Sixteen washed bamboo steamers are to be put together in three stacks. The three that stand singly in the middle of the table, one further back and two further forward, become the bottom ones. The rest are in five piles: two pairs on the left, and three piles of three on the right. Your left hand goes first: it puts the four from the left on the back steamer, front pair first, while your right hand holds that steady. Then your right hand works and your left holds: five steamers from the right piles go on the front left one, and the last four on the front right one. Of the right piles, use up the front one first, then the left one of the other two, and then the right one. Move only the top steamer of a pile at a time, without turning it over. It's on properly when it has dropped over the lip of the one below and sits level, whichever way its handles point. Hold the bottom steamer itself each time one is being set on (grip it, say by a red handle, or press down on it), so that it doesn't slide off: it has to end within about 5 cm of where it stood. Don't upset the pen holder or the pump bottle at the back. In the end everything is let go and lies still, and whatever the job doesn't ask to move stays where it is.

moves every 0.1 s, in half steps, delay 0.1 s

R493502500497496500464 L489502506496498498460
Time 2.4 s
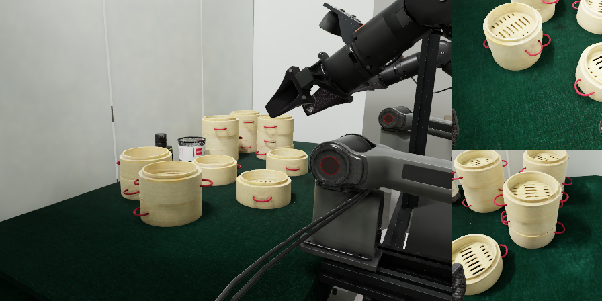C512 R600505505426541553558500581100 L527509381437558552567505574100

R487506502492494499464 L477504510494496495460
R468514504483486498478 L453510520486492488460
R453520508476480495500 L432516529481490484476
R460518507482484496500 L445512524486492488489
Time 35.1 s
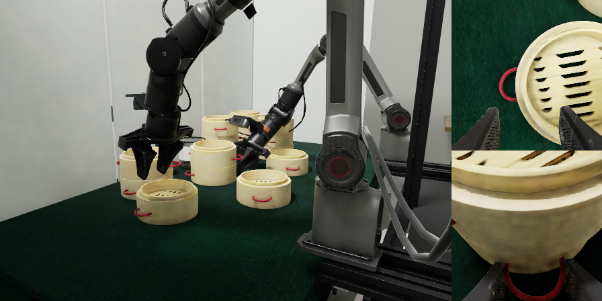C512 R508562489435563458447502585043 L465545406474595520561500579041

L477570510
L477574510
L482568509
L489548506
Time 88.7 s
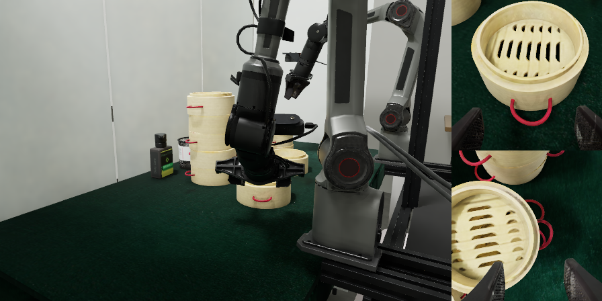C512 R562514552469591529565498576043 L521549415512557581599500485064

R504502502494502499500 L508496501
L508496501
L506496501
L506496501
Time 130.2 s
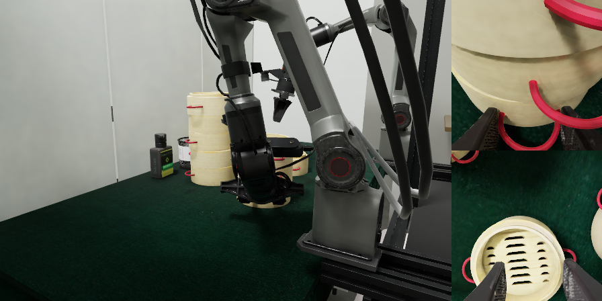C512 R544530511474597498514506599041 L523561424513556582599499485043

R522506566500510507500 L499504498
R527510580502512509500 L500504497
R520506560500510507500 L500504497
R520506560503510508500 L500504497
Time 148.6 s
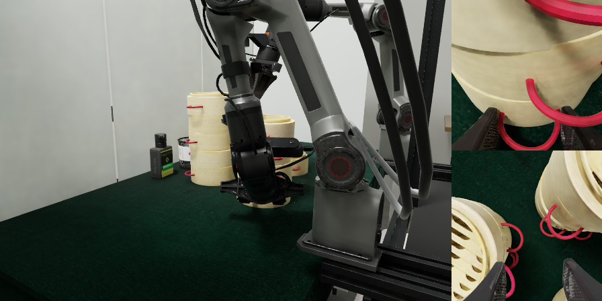C512 R519508468464593491476500597041 L523561424513556582599499485043

R497484590501520504500
R496488591501520504500
R493488590501522504500
R491490592501520504500
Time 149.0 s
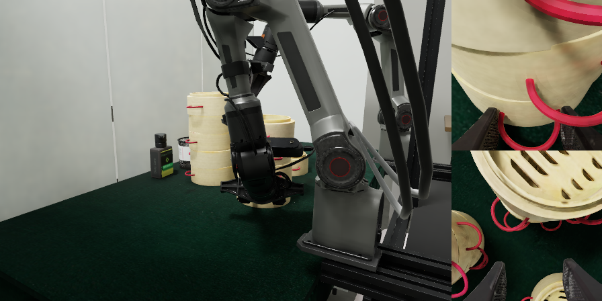C512 R519509482464593496487499599041 L523561424513556582599499485043

R490490593501520504500
R487492592501520504500
R486494591499522506500
R486492561499514506500
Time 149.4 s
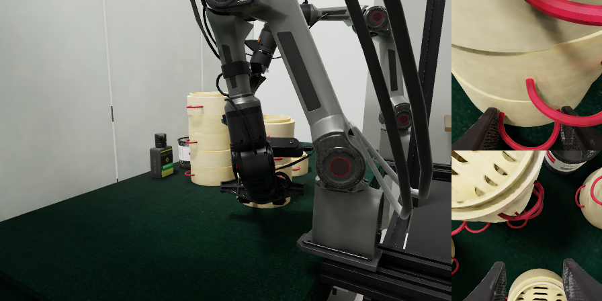C512 R518510496465594500497499600041 L523561424513556582599499485043

R486492561500514507500
R482492569499516508500
R480494583500518510500
R481490564500514510500
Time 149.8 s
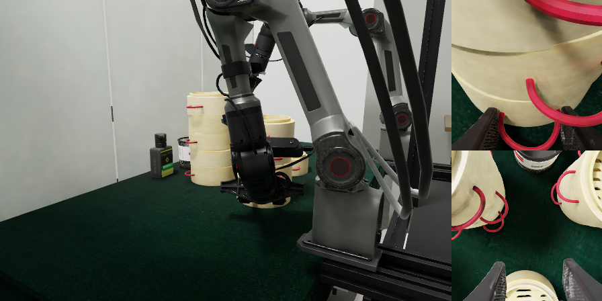C512 R517512508466594503507500600041 L523561424513556582599499485043

R479490566501514512500
R477488572502516513500
R474490585501518514500
R478488564502514513500
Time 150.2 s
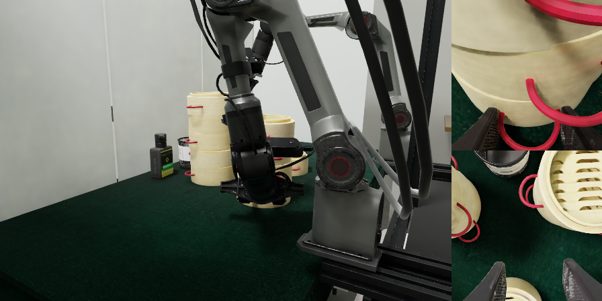C512 R516513519465594505516500599041 L523561424513556582599499485043

R479488566502512513500
R477488572504514515500
R474488585503516518500
R479488568505512516500
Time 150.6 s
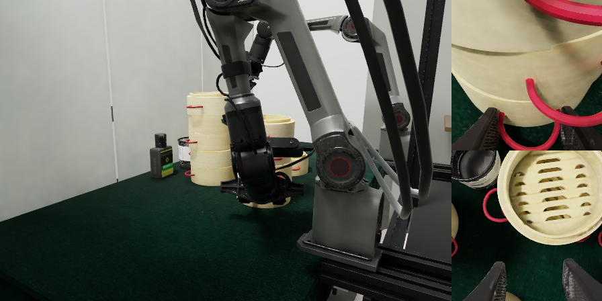C512 R514515530463593508523501597041 L523561424513556582599499485043

R481486562505510516500
R480484557506510515500
R480484553506510515500
R481484552505510514500
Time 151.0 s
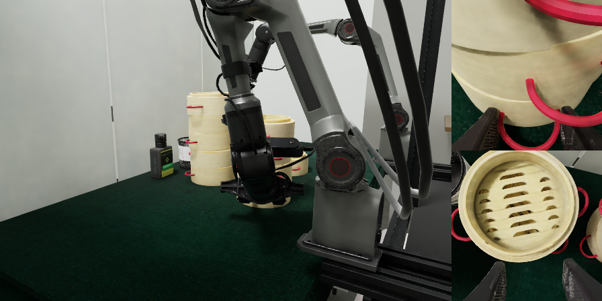C512 R513516537461592510527501596041 L523561424513556582599499485043

R484482545505508514500
R485480536505506514500
R486480531505504514500
R484480529505504514500
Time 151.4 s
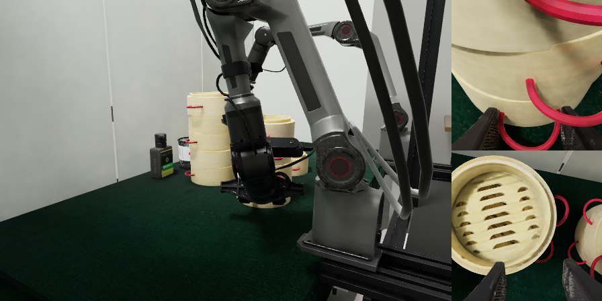C512 R513517543460591512531501595041 L523561424513556582599499485043

R486480528506504511500
R486480528506504511500
R486478528506504511500
R488478524506504511500
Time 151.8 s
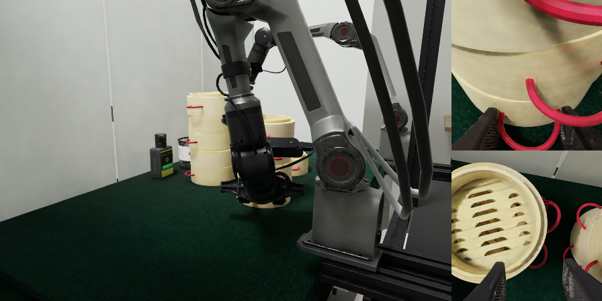C512 R512518546459590513532501595041 L523561424513556582599499485043

R489478518506504511500
R488478514506502511500
R488478511504502509500
R490478510504502509500
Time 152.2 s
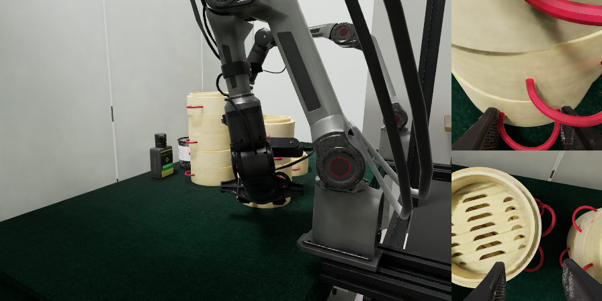C512 R512518547458590514533501594041 L523561424513556582599499485043

R490478510504502509500
R490478510504502509500
R490480510504502509500
R491478512504502509500
R493480510503502508500
R494482509503502508500
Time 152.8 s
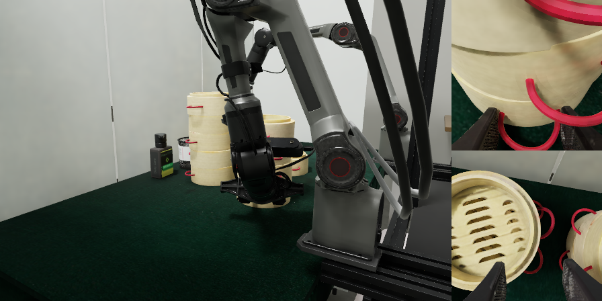C512 R511517547457589514533501594041 L523561424513556582599499485043

R493482508503502508500
R494482505503502508500
R495484506502500506500
R495484506502500506500
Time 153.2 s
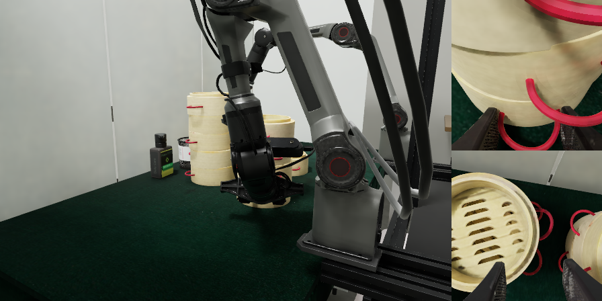C512 R511517548457589514533501594041 L523561424513556582599499485043

R496484505502500506500
R496484505504502505500
R496484505504502505500
R496484505504502505500
R495484504502502506500
R495484504502502506500
R495484504502502506500
R495484504504502505500
R496484505504502505500
R495484504
R495484504
R495486504
R495484504
R495484504
R495484504
R490494507
R484502509
R472526513
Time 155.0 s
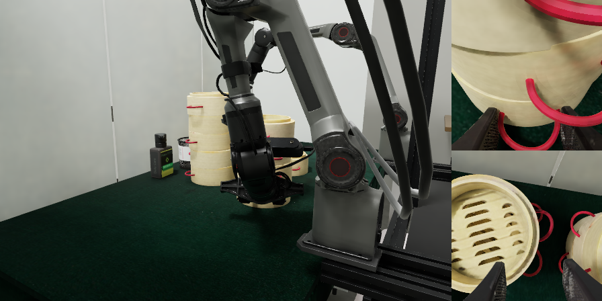C512 R511517548456588515533501594041 L523561424513556582599499485043

R463552518
R457568520
R456572518
R461558514
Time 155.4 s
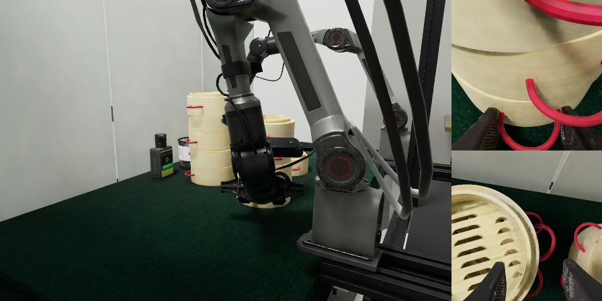C512 R506525551456589515534501594041 L523561424513556582599499484043

R468544511
R475526506
R481514504
R486506501
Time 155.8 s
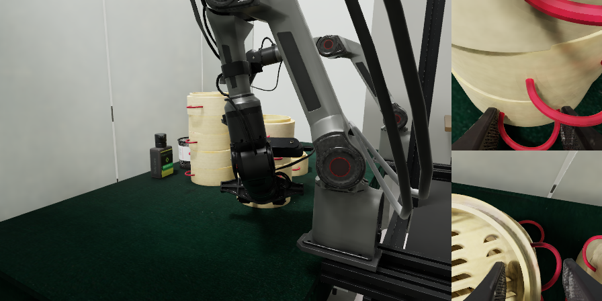C512 R502534552456589515534501594041 L523561424513556582599499484043

R490500500
R492498499502500503460
R493496498502500503460
R493496498501500502474
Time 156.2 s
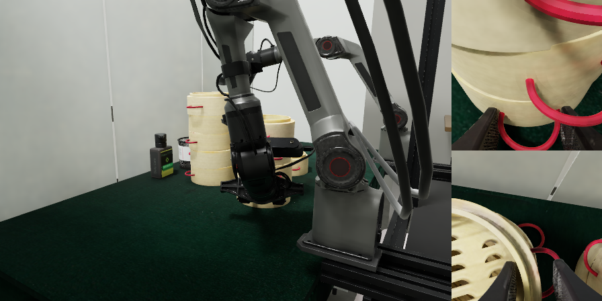C512 R501534553455588515534501594015 L523561424513556582599499484043

R496498498501500502487
R497498500501500502487
R497498500501500502487
R499492498
R502488499
R503472498
R505456496
R505434494501498502490
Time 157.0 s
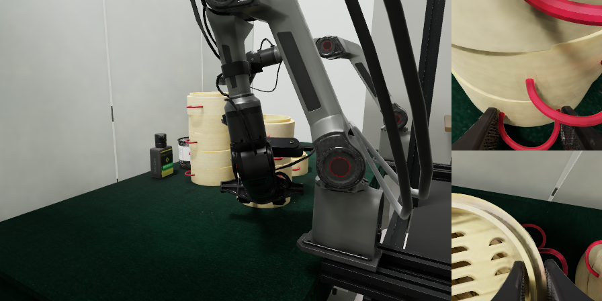C512 R502534552456589515534501594015 L523561424513556582599499484043

R504414492
R519402478501490504490
R536398461500484503490
R554402439500474503490
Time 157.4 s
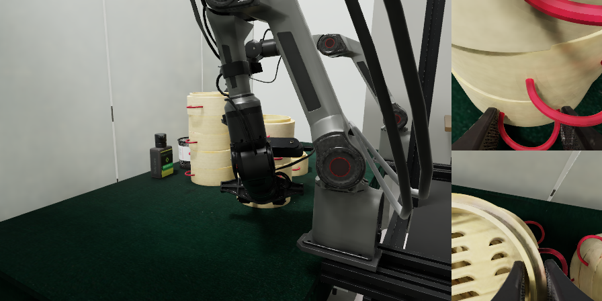C512 R504521550456589514531501595015 L523561424513556582599499484043

R568408421500470503490
R566426418500468503490
R557440420501470502490
R548448424501472502490
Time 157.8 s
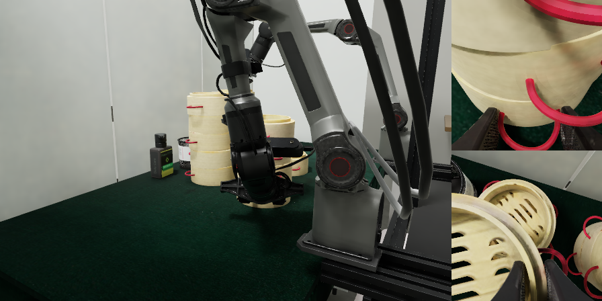C512 R513510541453588507518501598015 L523561424513556582599499484043

R544456419501474502490
R542460416501474502490
R538462414501474502490
R533466410501476502490
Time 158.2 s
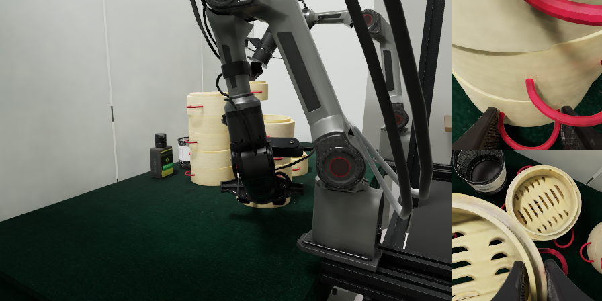C512 R521502527452588501502500600015 L523561424513556582599499484043

R529470408500478503490
R528474407498480501490
R525480406497484500490
R521484404497488500490
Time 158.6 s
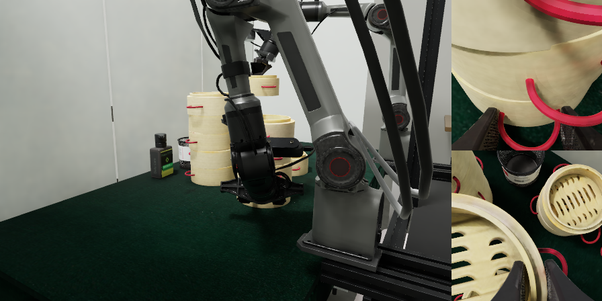C512 R525498513452588496490499599015 L523561424513556582599499484043

R519486406497492500490
R517490410497496500490
R514492412497498500490
R511496412497498500490
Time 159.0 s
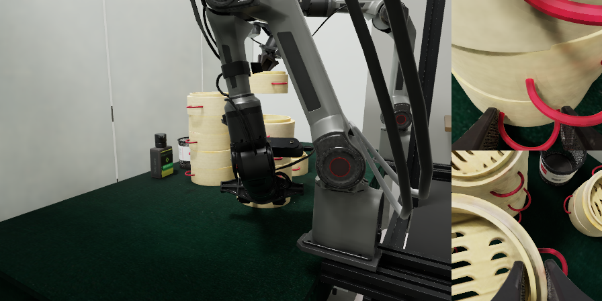C512 R527497497453588492485502599015 L523561424513556582599499484043

R507498412
R504498412501498504490
R502496413502498506490
R502496413505494506490
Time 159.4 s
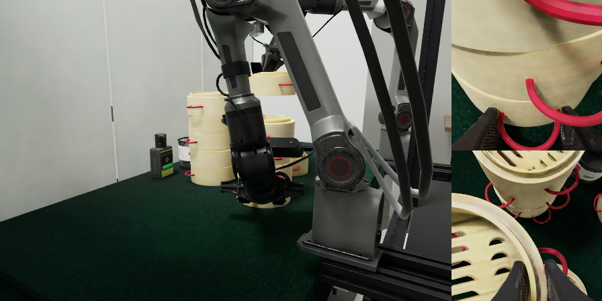C512 R528498484455589490483502599015 L523561424513556582599499484043

R501494414506492508490
R501496414509490508490
R500498417510488510490
R499502426510488510490
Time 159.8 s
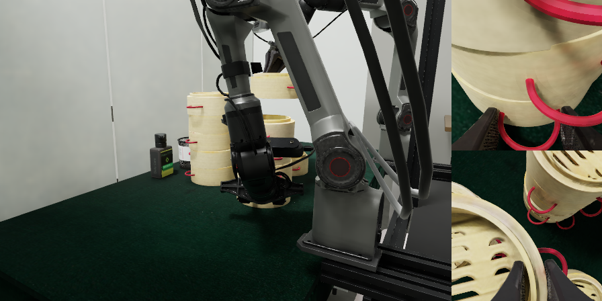C512 R529498469453588491478498597015 L523561424513556582599499484043

R498504437509490508490
R498504447509492508490
R496502465505494506490
R495504474505496506490
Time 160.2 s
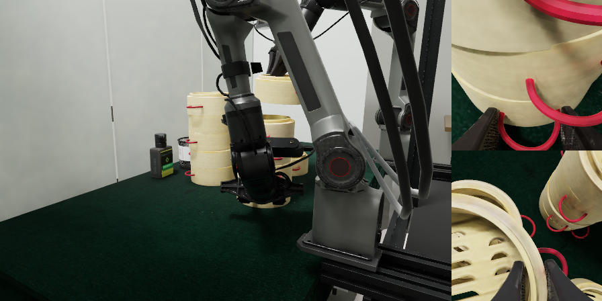C512 R530499458450586492471492595015 L523561424513556582599499484043

R496506475505496506490
R496508478505496506490
R499508478504494505490
R497508480504496505490
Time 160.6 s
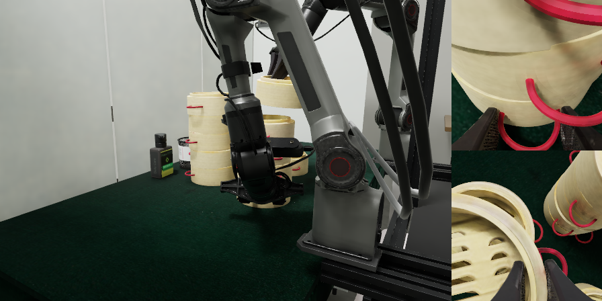C512 R530500454449586493469489594015 L523561424513556582599499484043

R497506482501496504490
R496510488
R495514494
R496510495
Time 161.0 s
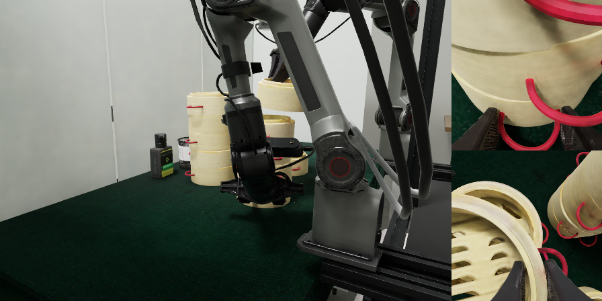C512 R530502453449585493467489594015 L523561424513556582599499484043

R496504495
R496500495
R496498495
R496498498
R496498498
R496498498
R496498498
R496498498
R498500497
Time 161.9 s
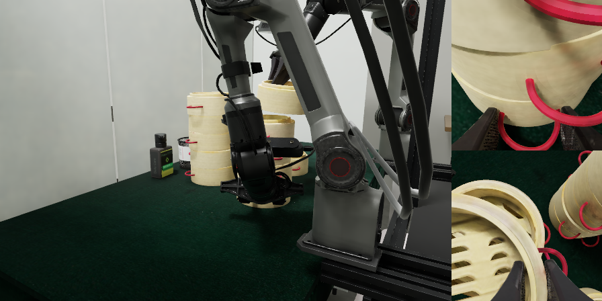C512 R530502452448585492467489594015 L523561424513556582599499484043

hold
hold
hold
hold
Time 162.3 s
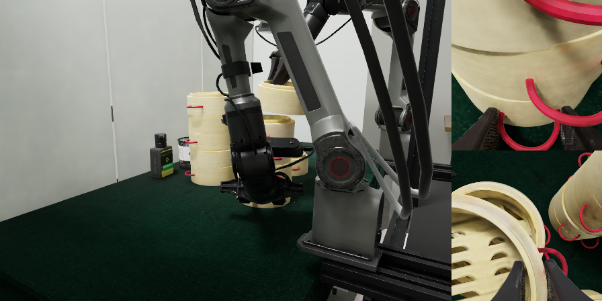C512 R530502452448585492467488594015 L523561424513556582599499484043

R496500501501500502490
R490502503
R479506506499500506490
R469510508497500510490
R463514510497500510490
R462516513497500510490
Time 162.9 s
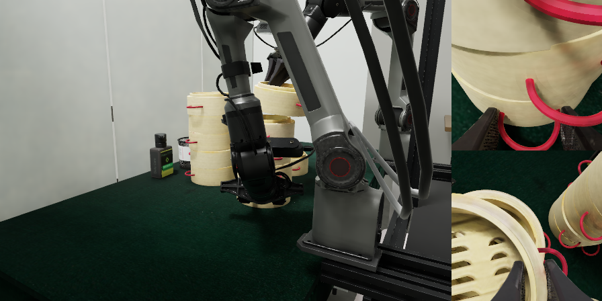C512 R526503452444582491468488594015 L523561424513556582599499484043

R468516511500500507490
R475516506
R480514503
R481512502
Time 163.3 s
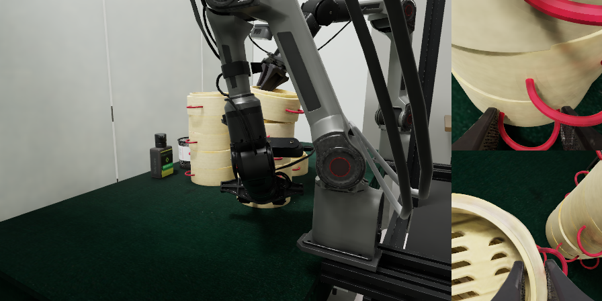C512 R523506453442581491468488594015 L523561424513556582599499484043

R481508504
R480508507
R481510512502502496490
R481512514502502493490
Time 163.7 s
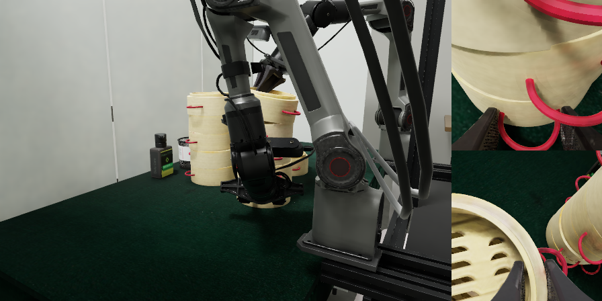C512 R521506452441580490468488594015 L523561424513556582599499484043

R483516518500500490490
R489518518500500487490
R490520517498500487490
R492522519498500487490
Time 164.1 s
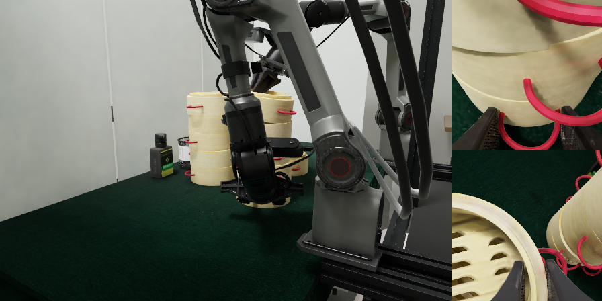C512 R518507453444582489468491594015 L523561424513556582599499484043

R492522519496500485490
R493524518496500485490
R497524512498498487490
R500524510498498487490
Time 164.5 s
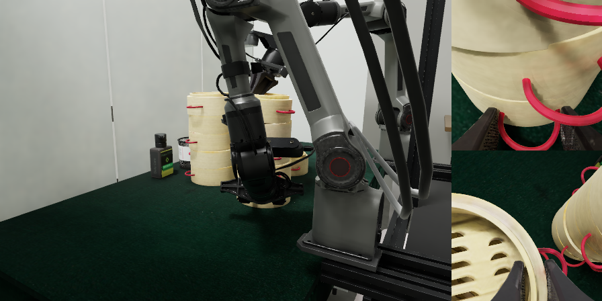C512 R518510454450585486468497595015 L523561424513556582599499484043

R504522505499498488490
R508522501499498488490
R510522500500498490490
R510522497500498490490
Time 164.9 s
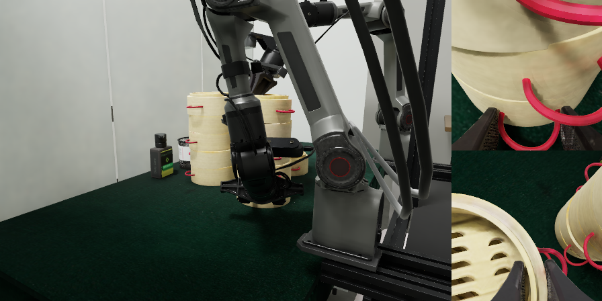C512 R518510454451586484468499595015 L523561424513556582599499484043

R510522500503498490490
R510520500503498490490
R508520501501498492490
R508520501500498490490
R508522501500498490490
R508520501503498490490
R508520501503498490490
R508520501503498490490
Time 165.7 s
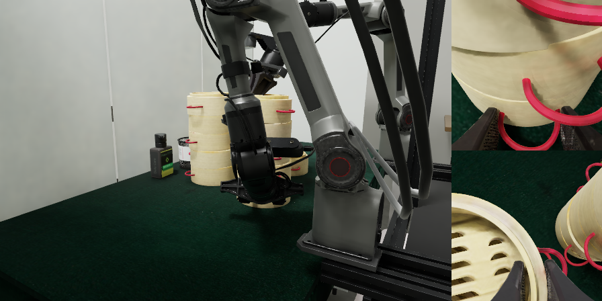C512 R518510454451586484467499595015 L523561424513556582599499484043

R508520501501500492490
R508520501501500492490
R508520501501500492490
R508520501501500492490
R508520501501500492490
R508520501501500492490
R508518501501500492490
R507518502501500492490
R507516502502498493490
R507516502502498493490
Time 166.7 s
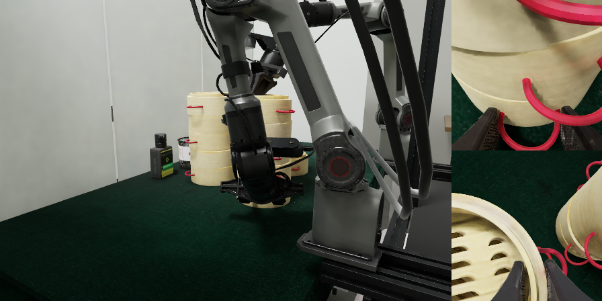C512 R518510454452586484468500595015 L523561424513556582599499484043

R507516502502498493490
R507516502502498493490
R506508501501498494529
R502504499504498495529
R500500500502498496521
R499490498
